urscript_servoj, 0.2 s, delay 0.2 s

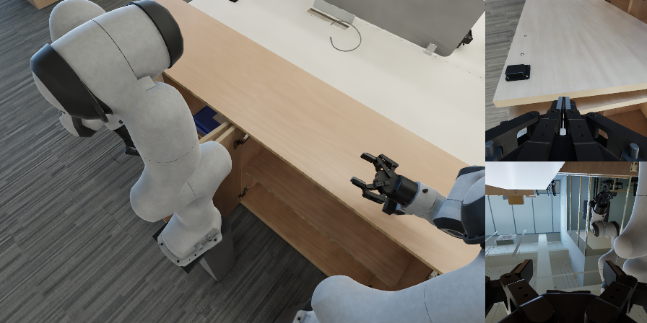R joints -14 21 7 -136 73 78 -22, 389 -45 562, -20 97 12, -98 -21 1, 85. L joints 79 -3 7 -153 -8 119 -34, 45 520 435, 9 -53 -84, 98 -12 17, 1. Camera -128 -54 1278, 37 33 -87, 67 -75 0
servoj([-0.2513, 0.3713, 0.1163, -2.3789, 1.2730, 1.3606, -0.3889]) # right
rq_move(0) # right
servoj([1.3784, -0.0437, 0.1265, -2.6697, -0.1327, 2.0683, -0.5936]) # left
rq_move(251) # left

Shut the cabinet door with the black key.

servoj([1.3240, -0.2044, 0.2036, -2.7713, 0.0726, 2.0447, -0.7695]) # left
rq_move(255) # left
